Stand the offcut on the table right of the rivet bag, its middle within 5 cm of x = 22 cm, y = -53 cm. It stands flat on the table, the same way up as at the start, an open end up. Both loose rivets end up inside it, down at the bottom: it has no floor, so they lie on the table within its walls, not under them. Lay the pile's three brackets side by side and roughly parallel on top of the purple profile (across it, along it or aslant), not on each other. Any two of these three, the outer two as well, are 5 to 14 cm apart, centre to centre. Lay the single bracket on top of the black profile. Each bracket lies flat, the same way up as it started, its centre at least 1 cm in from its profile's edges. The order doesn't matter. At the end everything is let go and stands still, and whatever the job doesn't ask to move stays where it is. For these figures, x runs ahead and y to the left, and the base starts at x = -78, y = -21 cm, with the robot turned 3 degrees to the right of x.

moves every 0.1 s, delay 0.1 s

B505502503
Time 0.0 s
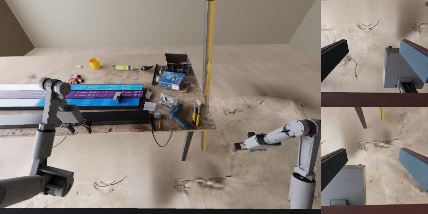C545 R601663337499596528600501500078e617653262 L399658358499600504600501502079e393639295 E500545

R497500500 B509504507
R497500500 B514506510
B517508511
B518508512
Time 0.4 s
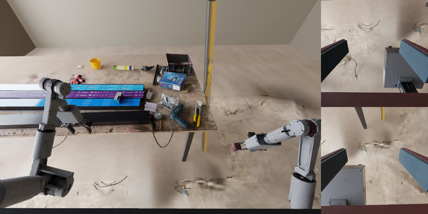C545 R601663338499596528600501501078e616653262 L399658358499600504600501502079e392639295 E500545

B518509512
B518508512
B518509512
B518508513
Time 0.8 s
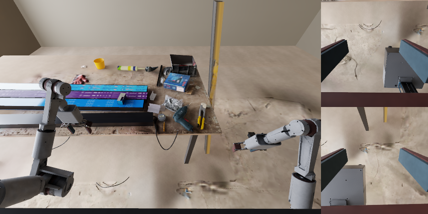C545 R599661333499596528600501500078e615651258 L397656355499600504600501501079e391638292 E500545

B518509513
B518508513
B518509513
B518508513
